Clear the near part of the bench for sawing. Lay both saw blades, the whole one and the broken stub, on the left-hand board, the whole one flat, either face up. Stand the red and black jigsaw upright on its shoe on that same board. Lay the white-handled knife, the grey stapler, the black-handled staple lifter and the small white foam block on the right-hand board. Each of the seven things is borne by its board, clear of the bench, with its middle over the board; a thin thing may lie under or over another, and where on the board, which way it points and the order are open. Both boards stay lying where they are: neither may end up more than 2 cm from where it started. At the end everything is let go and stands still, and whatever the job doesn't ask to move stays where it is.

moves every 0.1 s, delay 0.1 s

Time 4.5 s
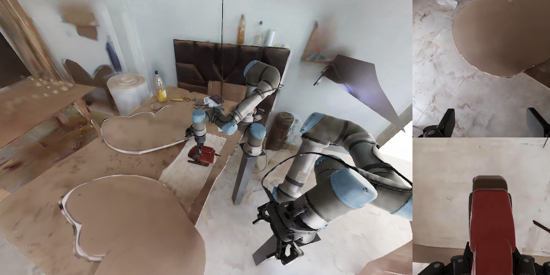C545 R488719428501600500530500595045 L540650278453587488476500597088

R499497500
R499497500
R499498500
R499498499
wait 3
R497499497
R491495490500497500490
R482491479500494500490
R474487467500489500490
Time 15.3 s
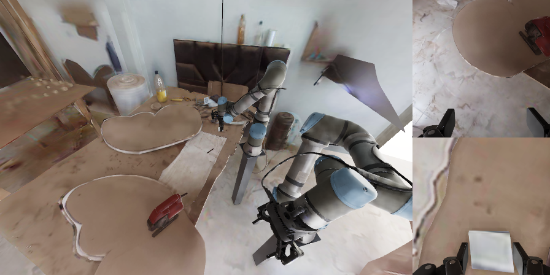C545 R532755529501600503495498600058 L540650278453587488476500597088

hold
hold
R500494500
R500489500
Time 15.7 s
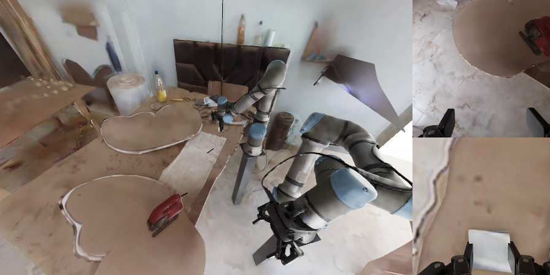C545 R532755529502600503495498600045 L540650278453587488476500597088

R500477500
R499471500
R499467500
R499469500
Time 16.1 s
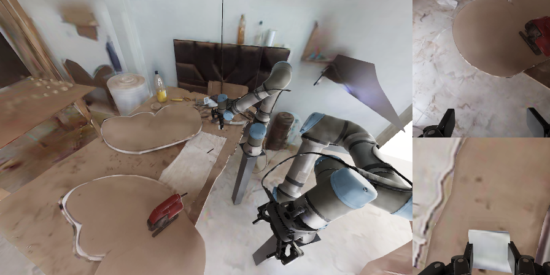C545 R532748529502600502495498600045 L540650278453587488476500597088

R499481500
R499491500
hold
hold
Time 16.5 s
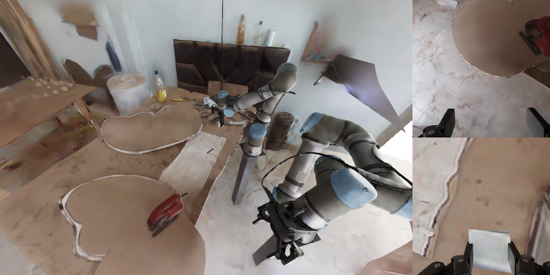C545 R532741529502600503495498600045 L540650278453587488476500597088

R493498502
R474492509500496500500
R447485517500492500500
R422480524500488499500
R406481526500486498500
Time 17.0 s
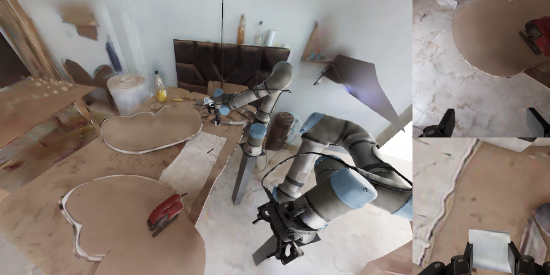C545 R520738533501600503489497599045 L540650278453587488476500597088

R398485526500485498500
R399492523500485499500
R409497519500486499500
R428501514500489499500
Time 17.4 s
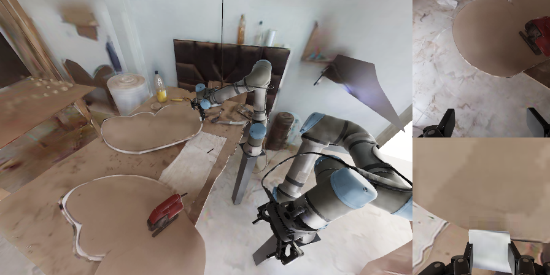C545 R484733541502600503472498596045 L540650278453587488476500597088

R454502508500493499500
R480502503500497499500
R495501501
hold
